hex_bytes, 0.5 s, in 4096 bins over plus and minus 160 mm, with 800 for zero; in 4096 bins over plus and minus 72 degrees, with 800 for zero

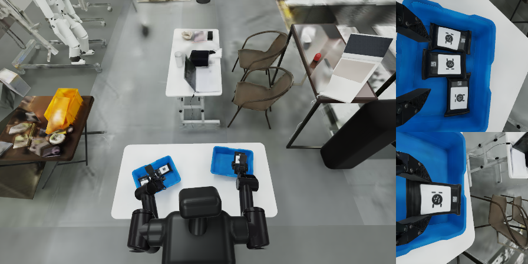R 277 1468 657, 11 71 70, 99 1 -16, 63. L -335 1477 514, -21 91 34, 85 0 52, 91. Camera 1574, -2 84 54, 100 2 0

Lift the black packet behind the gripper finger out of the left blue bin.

70683791C8017FE8019787FC7FF99F7BF7EF7E41F9
